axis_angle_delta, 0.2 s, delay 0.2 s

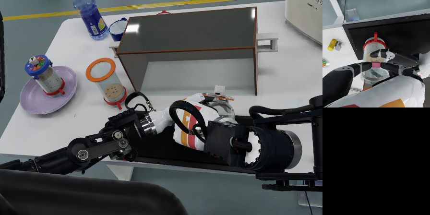R 316 -89 141, 44 -7 -90, 16 99 -1, 14, tips -8 113 203, -9 152 205, -16 119 145, -37 124 145, -55 128 144. L 385 -102 87, -34 -91 -23, 93 -35 1, 65, tips -16 103 185, -14 193 188, 1 134 131, 21 141 129, 39 150 128. Camera -16 -215 715, 54 32 -77, 21 -95 -25

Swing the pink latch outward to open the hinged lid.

right position: 0.0 0.2 0.2; rotation: 0.33 -0.66 0.67 0.8; gripper: 3.4; thumb: 0.0 -0.5 0.1; index: 0.0 0.5 0.3; middle: 0.0 0.0 0.0
left position: 0.1 0.2 -0.4; rotation: 0.77 0.43 0.48 0.8; gripper: 1.9; thumb: 0.0 0.0 0.0; index: 0.0 0.0 0.0; little: 0.0 0.0 0.0
